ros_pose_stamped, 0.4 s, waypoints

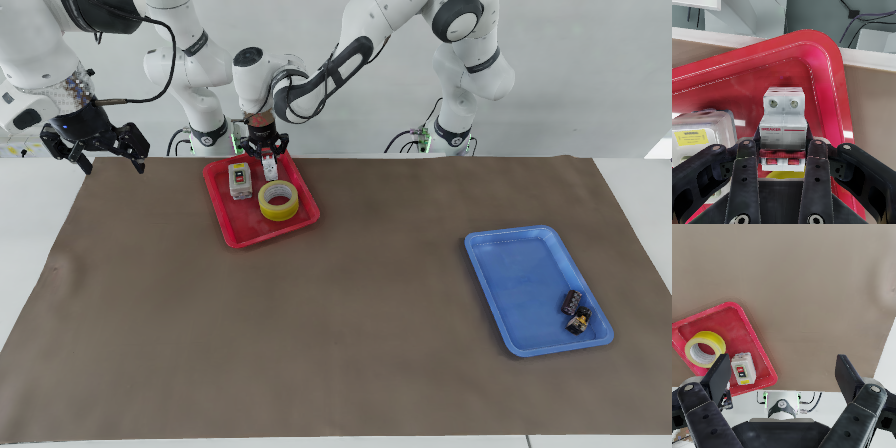R 541 -403 365, -8 0 -100, 4 -100 0, 89. L 201 -192 55, -4 1 -100, -13 99 1, 36. Camera 1043 -24 889, -59 3 -81, 2 100 2
right_pose: {position: {x: 0.5408, y: -0.4033, z: 0.3653}, orientation: {x: 0.999, y: 0.018, z: -0.041, w: 0.001}}
right_gripper: {position: 0.0888}
left_pose: {position: {x: 0.2015, y: -0.1916, z: 0.0553}, orientation: {x: 0.065, y: -0.998, z: -0.005, w: 0.020}}
left_gripper: {position: 0.0363}

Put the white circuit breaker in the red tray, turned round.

left_pose: {position: {x: 0.2075, y: -0.1917, z: 0.0513}, orientation: {x: 0.075, y: -0.997, z: -0.002, w: 0.003}}
left_gripper: {position: 0.0000}
